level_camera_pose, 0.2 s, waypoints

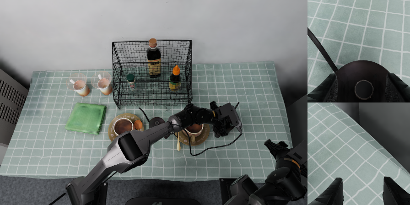R 426 670 137, 53 66 52, 70 0 -72, 36. L 276 761 277, 73 67 14, 19 0 -98, 42. Camera 873, -4 90 43, 100 5 0
R607668284553566552570500428036 L569690319573567514519500402042

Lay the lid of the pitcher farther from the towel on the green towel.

R606668284 L569692319573567514519500402000
